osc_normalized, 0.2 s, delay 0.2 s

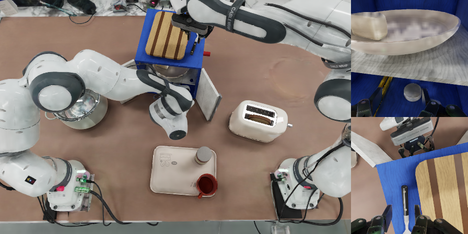R 495 -53 366, 2 0 -100, 36 93 0, 36. L 440 27 82, 89 4 -45, 4 -100 -2, 63. Camera -89 23 1036, 35 0 -94, -1 -100 0

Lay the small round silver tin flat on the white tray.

[0.003, -0.002, -0.003, 0.006, -0.005, -0.001, 0.16, 0.000, 0.000, 0.000, -0.002, 0.007, 0.001, -0.46]
